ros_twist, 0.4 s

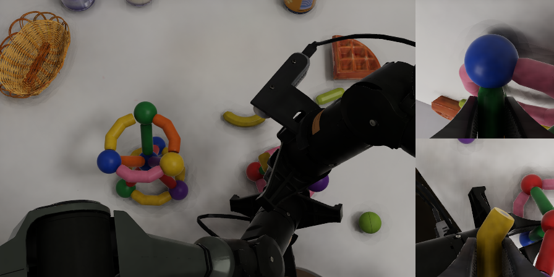R 185 -79 194, -1 31 -95, 78 -59 -21, 16. L 204 -127 47, 62 -39 -68, 17 91 -37, 17. Camera -2 4 805, 36 1 -93, 2 -100 -1

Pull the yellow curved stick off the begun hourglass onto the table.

right_twist: {linear: {x: -0.001, y: -0.001, z: -0.001}, angular: {x: 0.00, y: 0.00, z: 0.00}}
right_gripper: {position: 0.004}
left_twist: {linear: {x: 0.000, y: 0.000, z: 0.000}, angular: {x: 0.00, y: 0.00, z: 0.00}}
left_gripper: {position: 0.004}
